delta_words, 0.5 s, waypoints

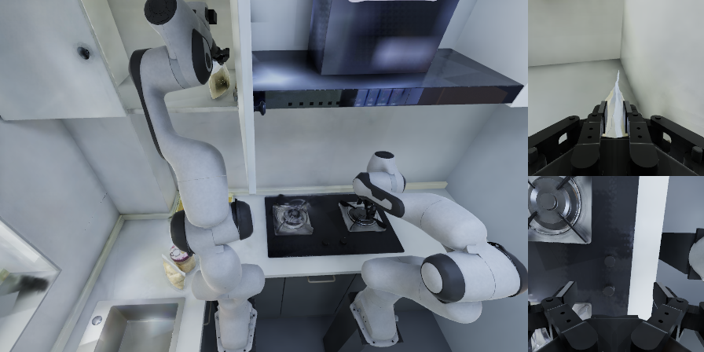R 466 898 732, 1 100 -2, 9 -2 -100, 85. L -155 260 835, 14 55 82, 99 -3 -15, 18. Camera 1193, 0 68 73, 100 0 0

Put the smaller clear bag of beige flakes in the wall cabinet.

L left 4 up 9 away 3 tipaway 1 ccw 3 tipleft 2 close 18
